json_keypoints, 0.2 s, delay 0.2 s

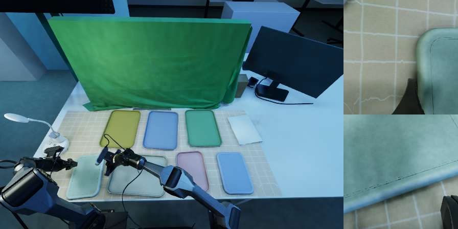R 258 309 42, 11 66 -75, 97 -22 -5, 0. L 244 506 65, 35 -16 -92, 7 -98 20, 60. Camera -43 -36 870, 63 -2 -78, 0 -100 2
{"right": {"points": [244.8, 230.7, 131.5, 248.0, 311.5, 42.3, 267.5, 307.1, 41.3]}, "left": {"points": [202.5, 525.4, 175.5, 246.7, 466.6, 72.6, 241.2, 545.0, 56.6]}}

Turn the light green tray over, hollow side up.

{"right": {"points": [245.0, 243.5, 137.1, 248.7, 329.4, 52.8, 268.5, 326.4, 53.0]}, "left": {"points": [201.8, 533.8, 166.8, 246.0, 469.4, 67.4, 240.1, 545.9, 47.0]}}
